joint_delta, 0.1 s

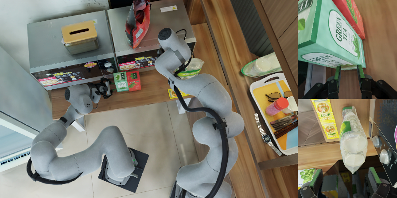R joints -2 30 45 -87 -44 101 -62, 611 68 284, 19 -33 -92, 90 44 3, 85. L joints -46 -75 116 -143 45 153 107, 406 452 50, 61 -48 -63, -79 -46 -41, 32. Camera -111 11 1589, 32 12 -94, 35 -94 0

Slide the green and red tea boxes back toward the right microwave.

R418394532384589524522500 L421538531477544603425499
